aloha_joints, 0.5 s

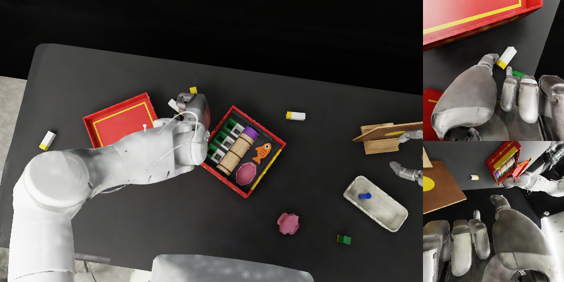R joints 125 -76 -58 93 -59 -14 21, 454 -332 238, 15 62 -77, -97 23 0, 47, tips -54 -66 198, -50 -123 198, -26 -77 96, -8 -80 90, 10 -87 79. L joints 82 -25 -32 69 -131 23 -27, 523 182 15, 33 63 -70, 89 -46 0, 34, tips -48 75 194, -47 117 195, -25 79 99, -6 81 93, 14 87 84. Camera 257 46 1030, 19 3 -98, 18 -98 0
[1.431, -0.428, -0.551, 1.206, -2.283, 0.407, -0.470, 0.35, -0.048, 0.075, 0.194, -0.047, 0.117, 0.195, -0.025, 0.079, 0.099, -0.006, 0.081, 0.093, 0.014, 0.087, 0.084, 2.178, -1.331, -1.011, 1.618, -1.024, -0.238, 0.372, 0.49, -0.054, -0.066, 0.198, -0.050, -0.123, 0.198, -0.026, -0.077, 0.096, -0.008, -0.080, 0.090, 0.010, -0.087, 0.079]

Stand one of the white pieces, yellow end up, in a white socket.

[1.442, -0.437, -0.550, 1.226, -2.282, 0.415, -0.469, 0.00, -0.043, 0.084, 0.190, -0.043, 0.107, 0.192, -0.025, 0.079, 0.099, -0.006, 0.081, 0.093, 0.014, 0.087, 0.084, 2.178, -1.331, -1.011, 1.618, -1.024, -0.238, 0.372, 0.51, -0.053, -0.067, 0.198, -0.050, -0.123, 0.198, -0.026, -0.077, 0.096, -0.008, -0.080, 0.090, 0.010, -0.087, 0.079]
